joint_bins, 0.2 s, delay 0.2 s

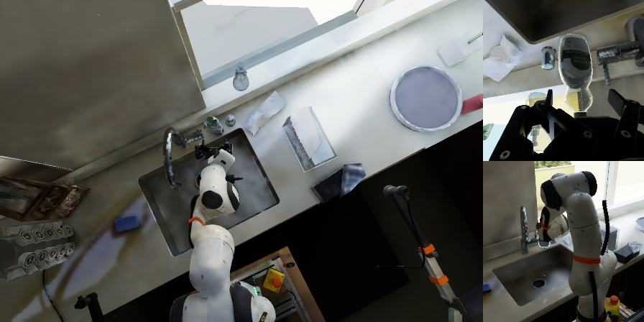R joints 16 18 -35 -133 -11 195 21, 661 -191 187, 67 -26 -69, 38 92 2, 86. Camera 384 -181 1332, 13 -6 -99, -44 -90 0

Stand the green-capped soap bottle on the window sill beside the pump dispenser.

129 128 128 128 131 128 126 250
